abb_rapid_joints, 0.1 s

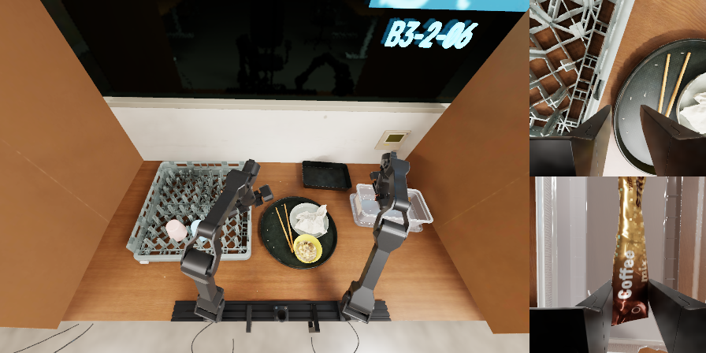R joints -22 132 127 -77 15 71, 426 -469 133, 3 -29 -96, -100 8 -6, 24. L joints -19 100 92 -70 5 -41, 341 115 182, 17 -14 -98, 36 -91 19, 24. Camera -77 79 901, 63 -2 -78, 0 -100 2
T_ROB_R: MoveAbsJ [-22.5,132.0,127.4,-77.0,15.0,71.4], vmax, fine, tool0;
T_ROB_R: g_MoveTo 23.5;
T_ROB_L: MoveAbsJ [-18.5,99.8,92.1,-70.4,4.6,-40.9], vmax, fine, tool0;
T_ROB_L: g_MoveTo 24.3;

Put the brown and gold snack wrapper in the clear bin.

T_ROB_R: g_MoveTo 11.6;
T_ROB_L: MoveAbsJ [-30.8,109.4,94.0,-66.9,3.7,-48.0], vmax, fine, tool0;
T_ROB_L: g_MoveTo 24.1;
